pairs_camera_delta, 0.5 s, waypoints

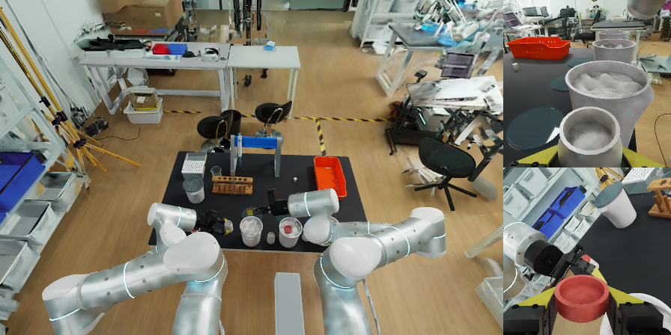R -1 205 1188, -89 20 40, 41 0 91, 42. L -117 296 1277, 83 26 49, 15 75 -64, 41. Camera 1269, 0 -67 -75

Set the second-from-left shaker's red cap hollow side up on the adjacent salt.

R: position x=-2 y=+55 z=+48 rotation rx=+36.1 ry=+4.5 rz=-23.5 grip=-17 | L: position x=+10 y=+45 z=+31 rotation rx=-0.6 ry=-6.7 rz=-11.6 grip=-16
